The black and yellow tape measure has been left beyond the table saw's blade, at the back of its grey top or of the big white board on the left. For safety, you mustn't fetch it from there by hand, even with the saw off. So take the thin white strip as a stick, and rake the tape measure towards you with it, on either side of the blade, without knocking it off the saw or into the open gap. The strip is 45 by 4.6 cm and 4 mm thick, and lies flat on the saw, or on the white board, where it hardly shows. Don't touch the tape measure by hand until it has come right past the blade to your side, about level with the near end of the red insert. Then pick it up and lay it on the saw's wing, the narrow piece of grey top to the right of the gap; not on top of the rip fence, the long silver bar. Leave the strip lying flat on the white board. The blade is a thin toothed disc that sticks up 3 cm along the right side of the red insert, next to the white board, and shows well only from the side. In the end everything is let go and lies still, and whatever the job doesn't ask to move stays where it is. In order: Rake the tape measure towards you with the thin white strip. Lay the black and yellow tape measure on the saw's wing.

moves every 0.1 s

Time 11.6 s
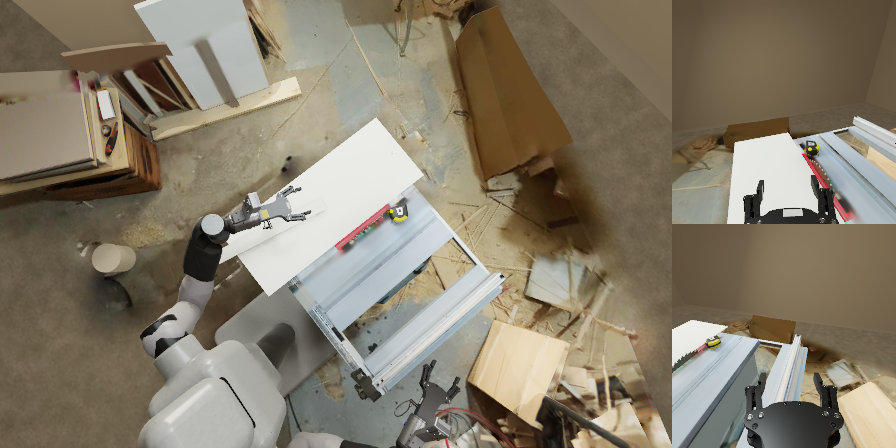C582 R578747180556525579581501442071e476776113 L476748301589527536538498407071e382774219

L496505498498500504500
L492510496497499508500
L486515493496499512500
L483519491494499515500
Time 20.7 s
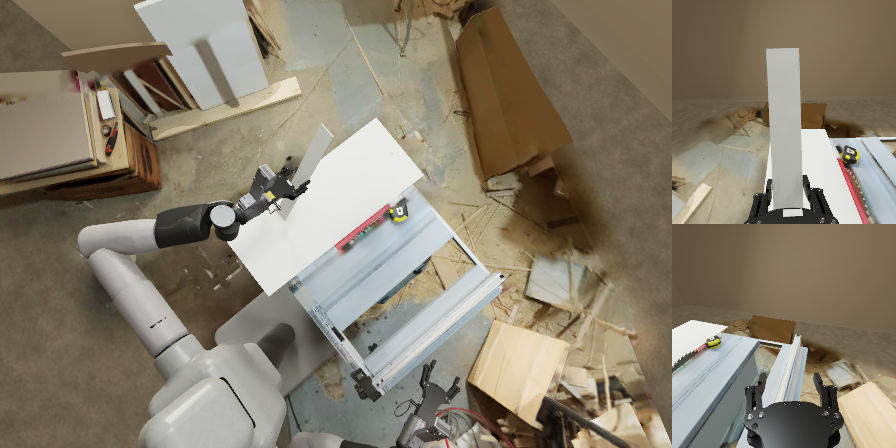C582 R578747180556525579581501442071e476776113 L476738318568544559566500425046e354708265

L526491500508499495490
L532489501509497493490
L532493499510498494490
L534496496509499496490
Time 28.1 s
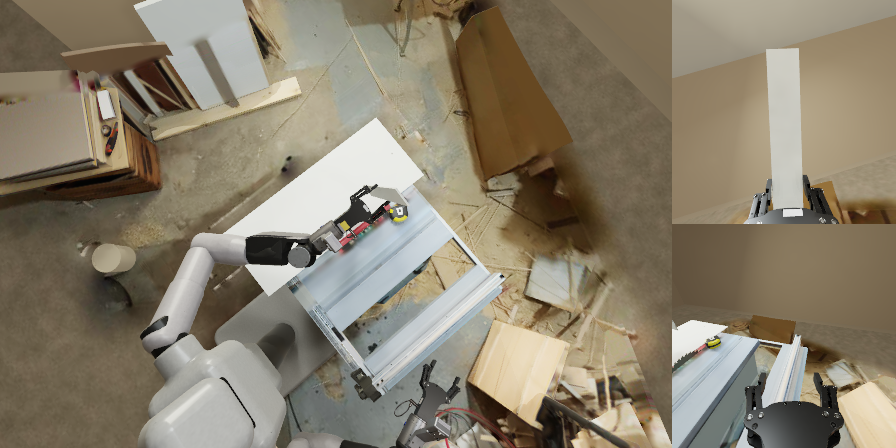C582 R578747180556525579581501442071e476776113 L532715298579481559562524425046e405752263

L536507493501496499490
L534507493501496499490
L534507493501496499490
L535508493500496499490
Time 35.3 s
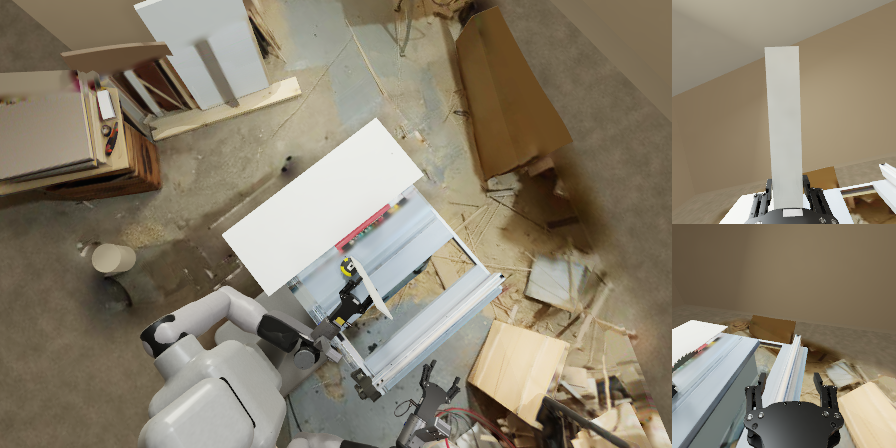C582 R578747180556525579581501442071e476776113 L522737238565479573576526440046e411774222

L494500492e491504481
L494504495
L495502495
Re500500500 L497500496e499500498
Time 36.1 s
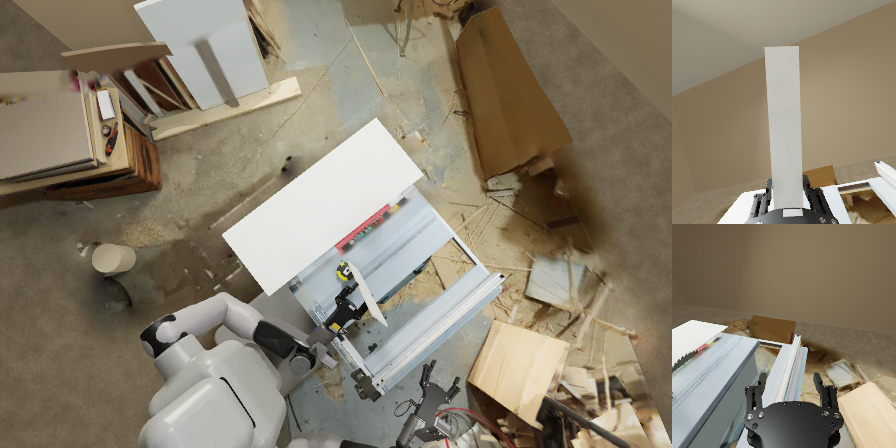C582 R578747180556525579581501442071e476776113 L519737235565480573576525440046e408775218

L498500498
hold
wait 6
L502489507500500501490
L504478513498500501490
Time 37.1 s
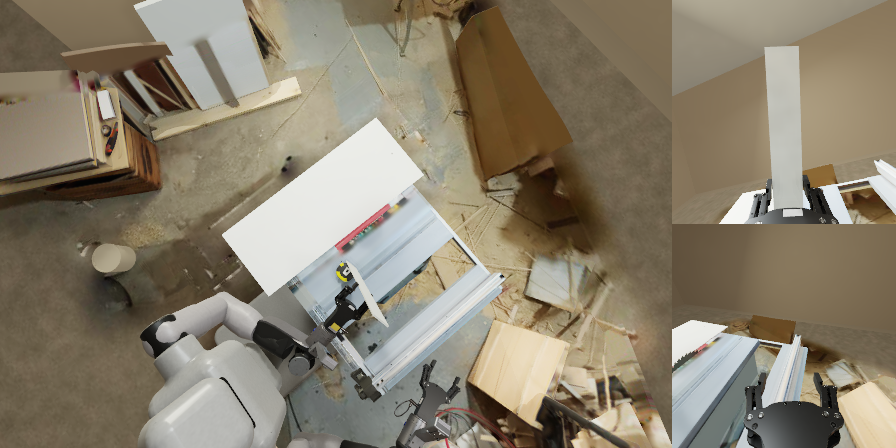C582 R578747180556525579581501442071e476776113 L519735236566482573575527440046e409775218

L501466528494502501490
L497461537490505503490
L491470541490504503490
L489484539490504503490
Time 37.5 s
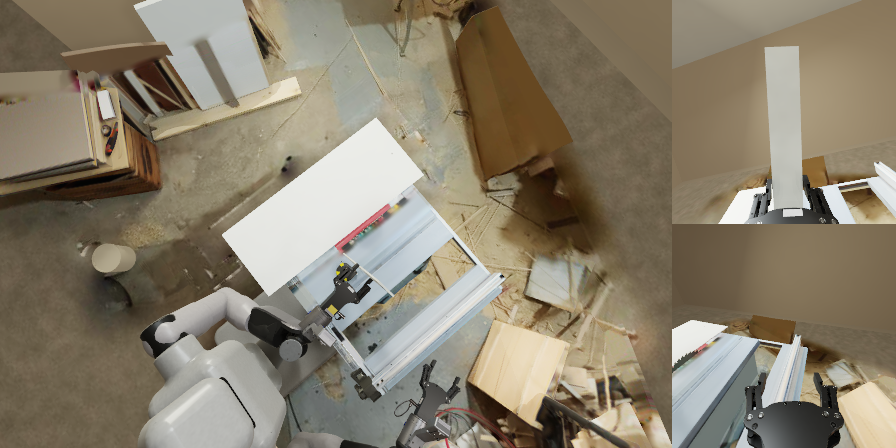C582 R578747180556525579581501442071e476776113 L518725249571496570569522431046e410774222

L490493536491504504490
L488499536491504504490
L488506535490504505490
L487509535491503506490e490496518
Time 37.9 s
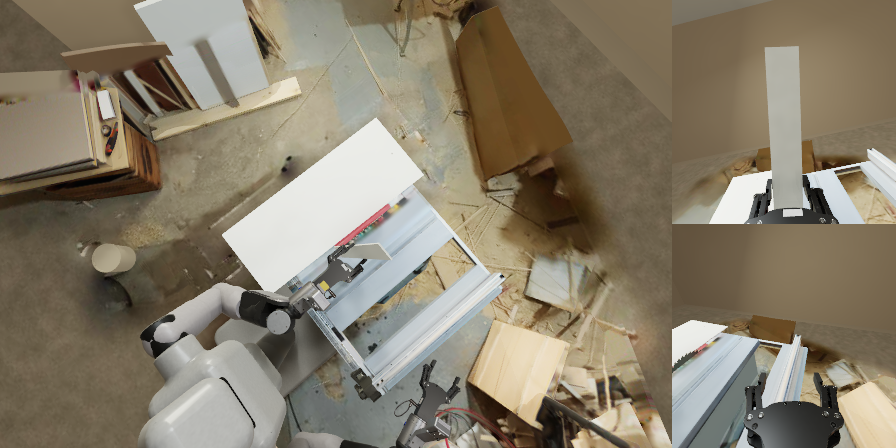C582 R578747180556525579581501442071e476776113 L515728262576512564562517423046e407774227

L487510534491503507490e492495520
L485509535492504508490
L488507529493503506490
L486508530493502507490
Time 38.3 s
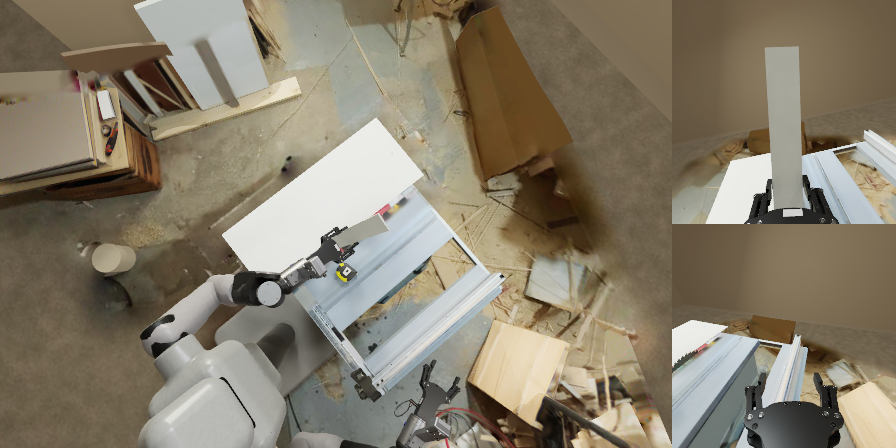C582 R578747180556525579581501442071e476776113 L510733273578529555554513417046e404771235

L486512529490504510490
L486504529495501508490e482474551
L485507529494502510490e477467552
L483513531492503513490
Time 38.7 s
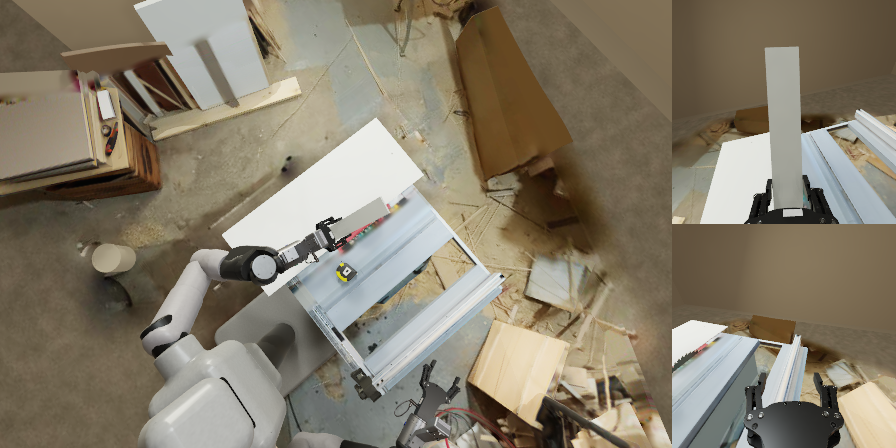C582 R578747180556525579581501442071e476776113 L505740281575548544546509412046e396761254

L487505525497500508490
L487507521496501508490e482472527
L485519517491504513490e476459533
L479521527493501516490
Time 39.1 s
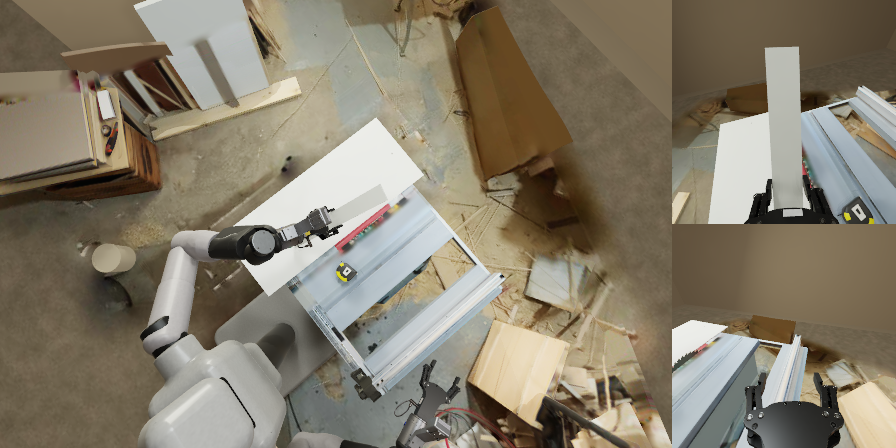C582 R578747180556525579581501442071e476776113 L499747288568564535541507409046e388748266

L480524523493501516490
L489514514496501509490e486467518
L489515512496500509490e490471514
L485524509493501513490
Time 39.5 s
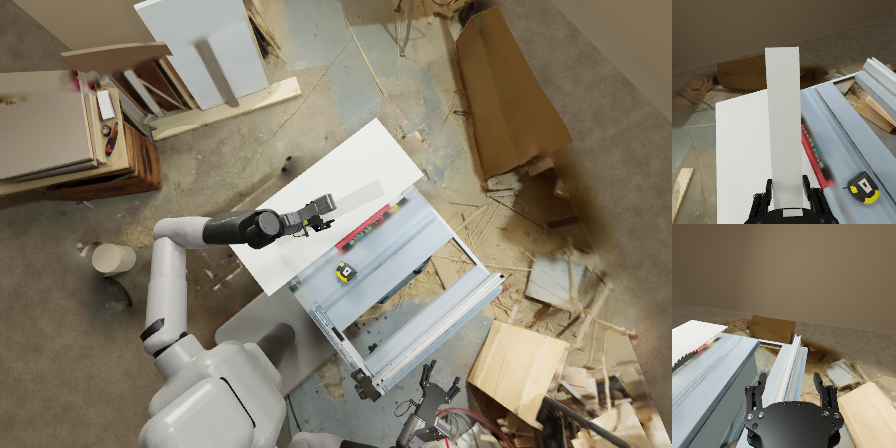C582 R578747180556525579581501442071e476776113 L493756293556578527538505408046e383735273

L488517510495500510490
L489517508496500510490e497474510
L486526505493501513490e499467512
L488520507495500510490
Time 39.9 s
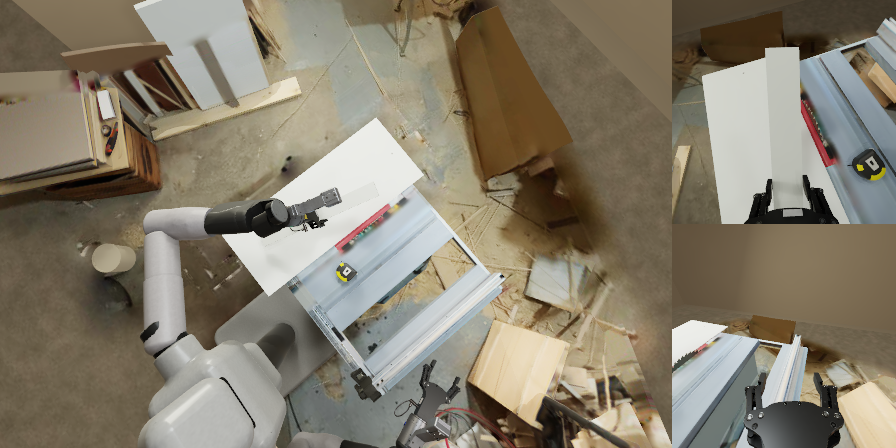C582 R578747180556525579581501442071e476776113 L488766295542589519536503407046e383724277

L488519507496499510490
L487526502494499512490
L488522504496499510490
L489521502495499511490
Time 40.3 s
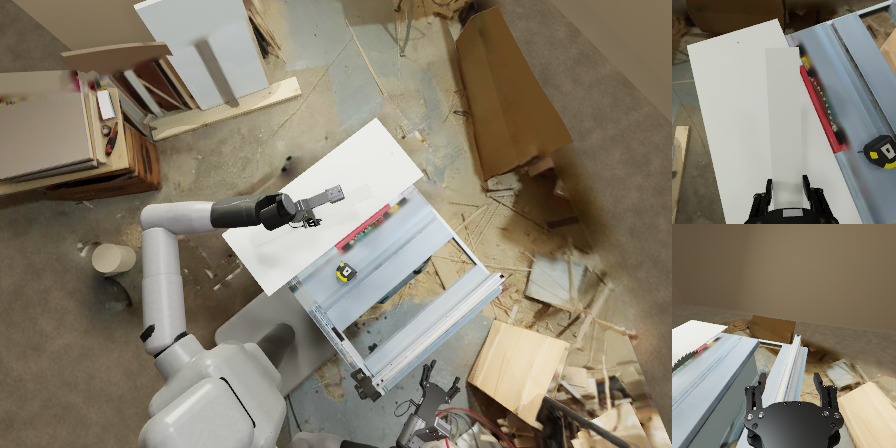C582 R578747180556525579581501442071e476776113 L482776295527595512536502407046e385717279

L486527499493499513490
L490521502496499510490
L492520501497499509490
L493522498496499508490
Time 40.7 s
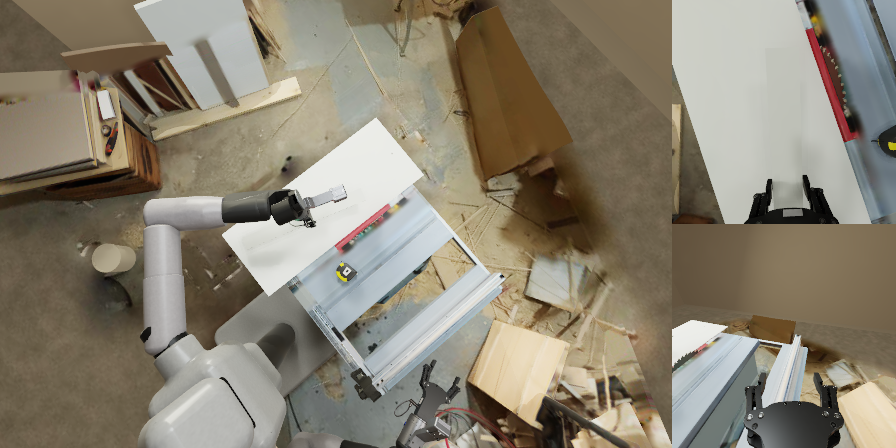C582 R578747180556525579581501442071e476776113 L477786295512599506538501407046e391711281

L493521498496499508490
L494517498497499506490
L498509500499500504490
L500508499e508491501
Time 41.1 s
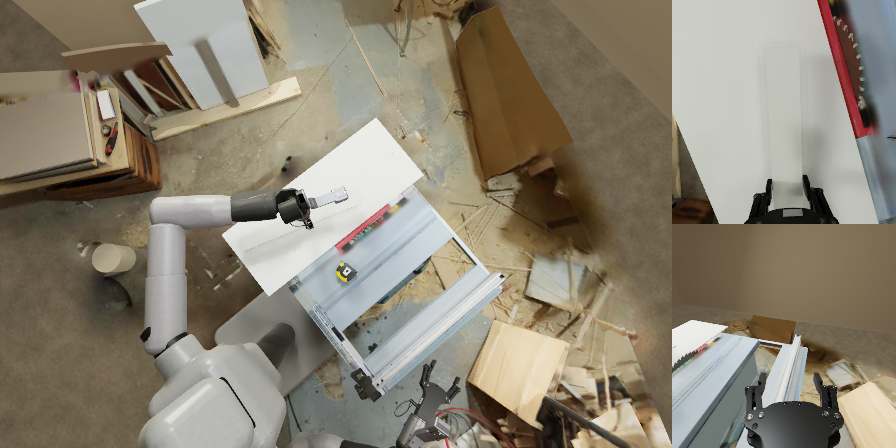C582 R578747180556525579581501442071e476776113 L475793294504600502538501408046e395709281

L501508499499500501490
L500507501
L501506500
L501507499e506492500
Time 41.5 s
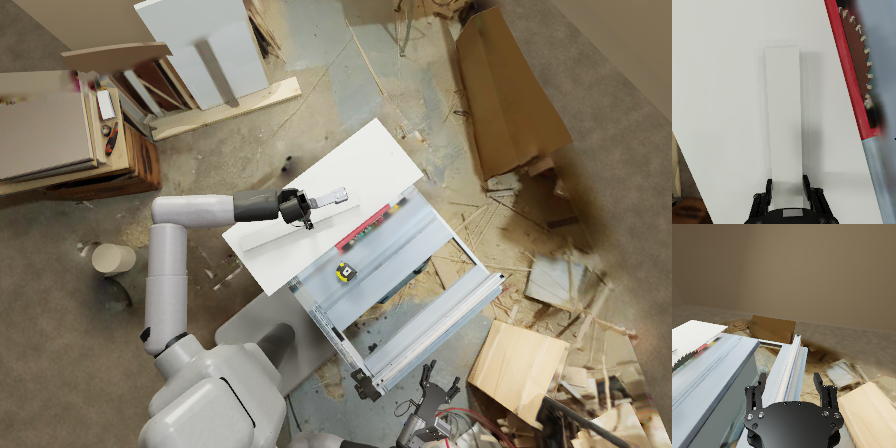C582 R578747180556525579581501442071e476776113 L474796294503600502538500408046e397708281

L502504499499499500490e507488501
L501502502
L502503501
L501505500
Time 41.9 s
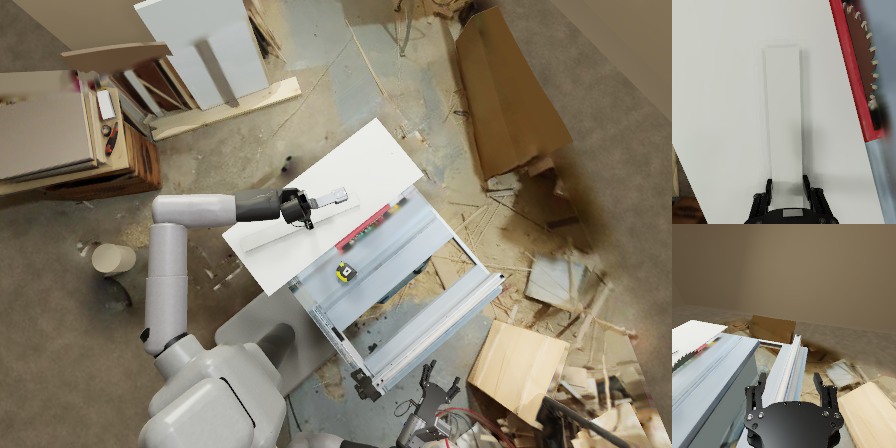C582 R578747180556525579581501442071e476776113 L474798294503600502539500408046e398705282

L501503499499500500518e505494500
L502500499499500500518e505493500
L501499501501500500515
L502499500
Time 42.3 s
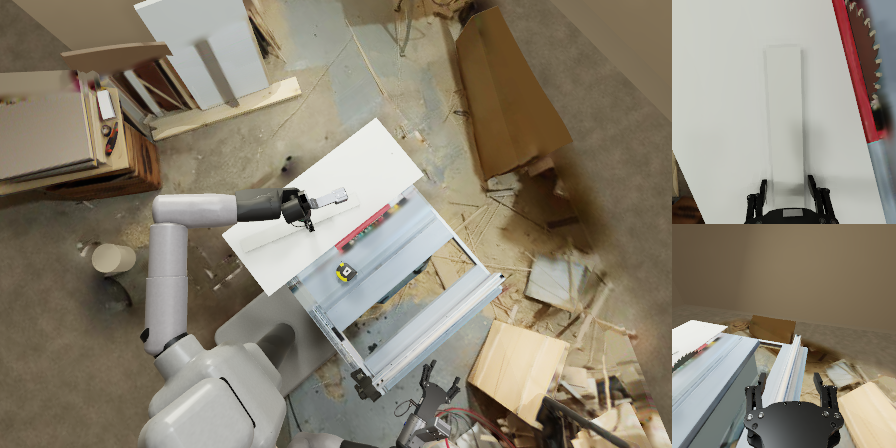C582 R578747180556525579581501442071e476776113 L474799294503600501539500408062e399704282

L502499499
L502499500
L502499500
L502499500
L502499500
L501499499
L501499499
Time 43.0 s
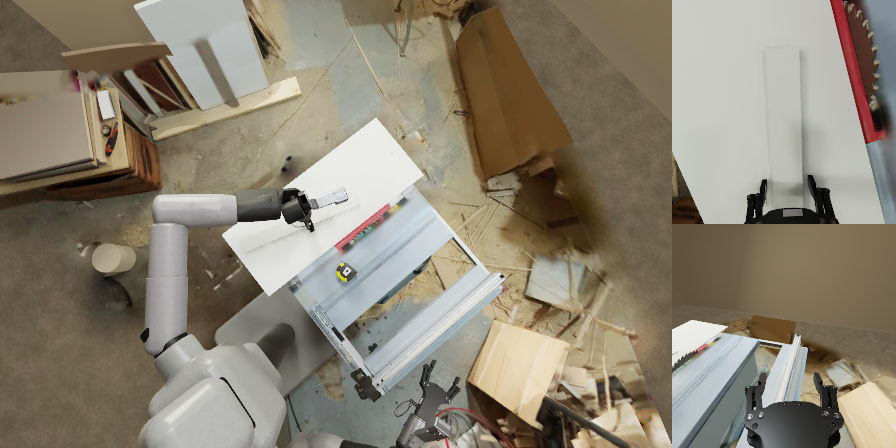C582 R578747180556525579581501442071e476776112 L474799294503600501539500408062e399704282

hold
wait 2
R494503506497497500500 L500489500
R488506512494494499500 L499478500
R483509517491491499500 L499468501
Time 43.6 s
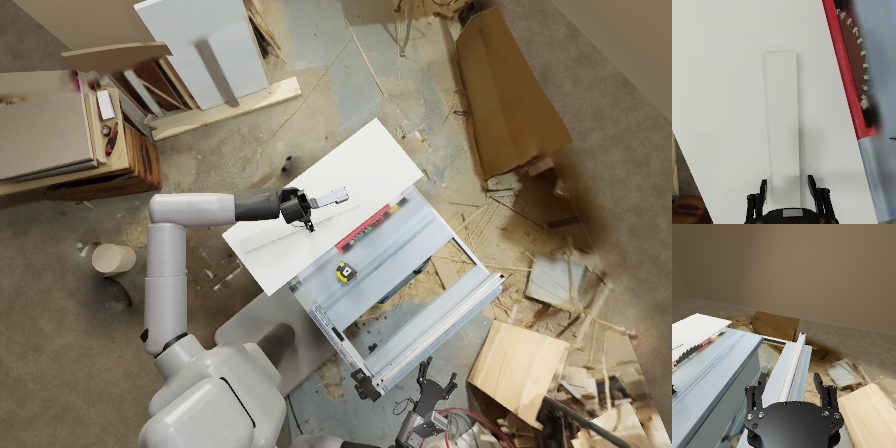C582 R574748183552529580584497446071e478775110 L474793293503600501539500408062e398701281

R480511519490489499500 L497464501502500498500e490474498
R482509517491490499500 L498467502502500498500e491473497
R482510517490491499500 L493467502505500495509
R480510519489490499500 L488467501507500492509
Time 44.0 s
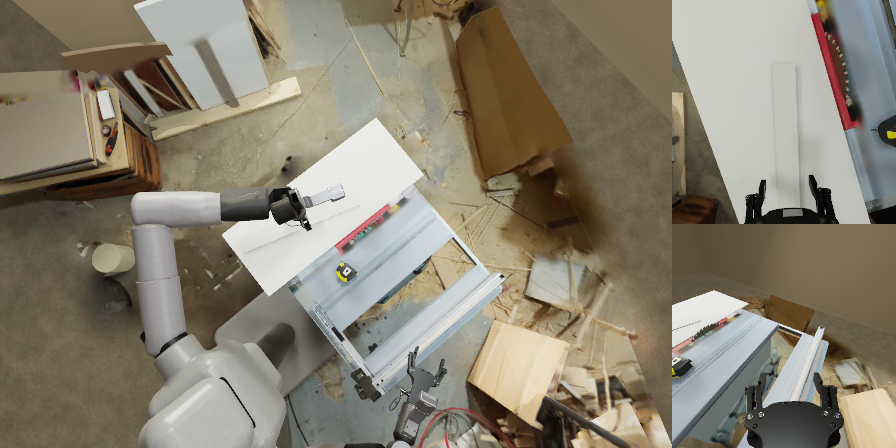C582 R567753191541540582591490460071e483772104 L472779294508600506539503408067e391693280

R482507518491490498500 L488472498506500492505
R483507518491490498500 L488472498506500491500e463493491
R480509520490489499500 L486469497507501489500e457497488
R484507516492491499500 L489473499507500491500
